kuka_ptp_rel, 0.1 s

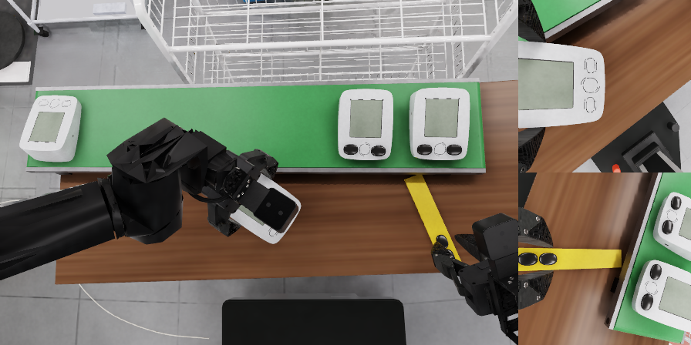R joints -53 -82 94 -134 -95 23 -38, 329 -250 88, 45 15 -88, 32 -95 0, 31. L joints -89 36 -116 -102 18 23 -56, 407 86 104, -12 -16 -98, -81 58 0, 96. Camera 309 -12 905, 19 11 -98, -2 -99 -12

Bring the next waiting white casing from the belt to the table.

R: GRIP(30.6)
L: PTP_REL {A1 0.27, A2 -3.40, A3 -0.48, A4 3.19, A5 -2.53, A6 -6.50, A7 -1.50}
L: GRIP(84.8)
